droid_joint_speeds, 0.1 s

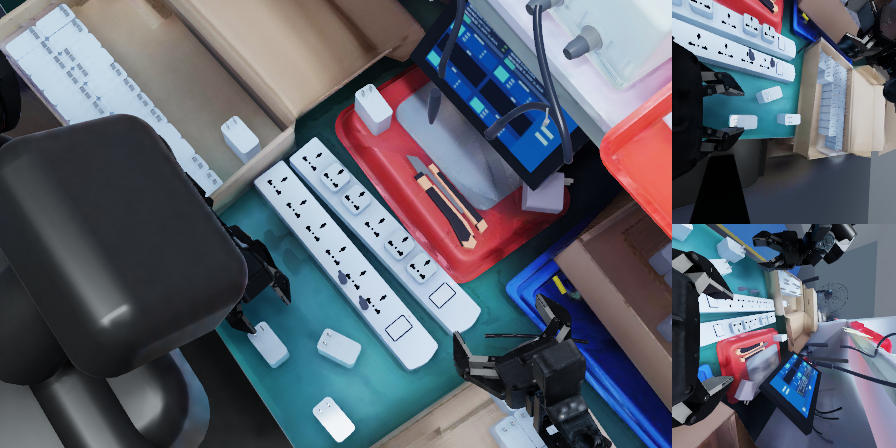R joints 4 -29 8 -93 -8 1 69, 389 -153 168, 17 91 -38, 98 -19 0, 107. L joints 23 37 -42 -137 -27 47 -47, 159 20 108, 6 -62 -78, -99 -11 0, 52. Camera 128 -190 1200, 15 22 -96, 82 -57 0

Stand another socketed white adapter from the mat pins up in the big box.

[0.00, 0.00, 0.00, 0.00, 0.00, 0.00, 0.00, 0.00, 0.11, -0.02, -0.04, 0.06, -0.01, -0.09, 0.12, 0.50]
